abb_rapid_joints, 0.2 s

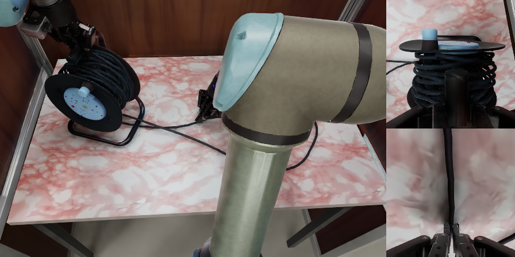R joints 78 -63 107 -117 -67 -126, 539 -170 18, -18 44 -88, -93 -37 0, 6. L joints -90 -93 -94 -72 84 20, 561 147 298, 17 -9 -98, 34 94 -3, 30. Camera -29 -83 779, 57 -7 -82, -7 -100 3
T_ROB_R: MoveAbsJ [78.3,-63.3,106.6,-117.4,-66.6,-126.3], vmax, fine, tool0;
T_ROB_R: g_MoveTo 6.1;
T_ROB_L: MoveAbsJ [-89.7,-93.5,-94.4,-72.3,84.0,20.3], vmax, fine, tool0;
T_ROB_L: g_MoveTo 30.1;

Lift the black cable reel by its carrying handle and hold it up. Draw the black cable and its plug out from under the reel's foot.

T_ROB_R: g_MoveTo 0.0;
T_ROB_L: MoveAbsJ [-89.6,-93.2,-93.9,-72.3,84.0,20.4], vmax, fine, tool0;
T_ROB_L: g_MoveTo 0.0;
